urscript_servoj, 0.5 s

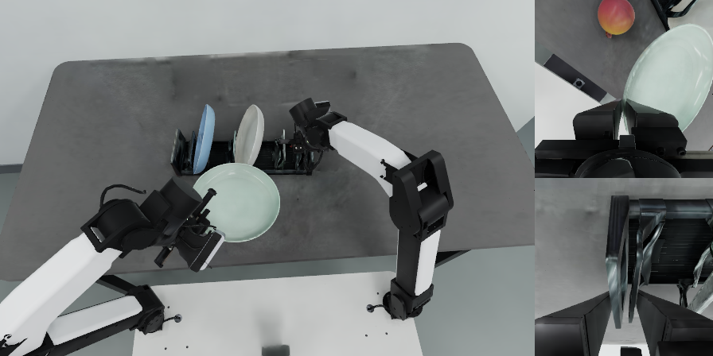R joints 28 115 88 -39 15 28, 434 -113 75, 47 -3 -88, 4 100 -2, 23. L joints -50 58 68 -76 -3 85, 146 152 207, 29 -27 -92, 66 -63 40, 4. Camera -87 28 859, 47 -2 -88, -4 -100 0
servoj([0.4909, 2.0132, 1.5412, -0.6803, 0.2675, 0.4837]) # right
rq_move(189) # right
servoj([-0.8724, 1.0139, 1.1796, -1.3270, -0.0515, 1.4880]) # left
rq_move(242) # left

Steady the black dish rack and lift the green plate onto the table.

servoj([0.3841, 2.1346, 1.7223, -0.6588, 0.1492, 0.2543]) # right
rq_move(255) # right
servoj([-0.9094, 1.1614, 1.0693, -1.0655, -0.0315, 1.5268]) # left
rq_move(255) # left
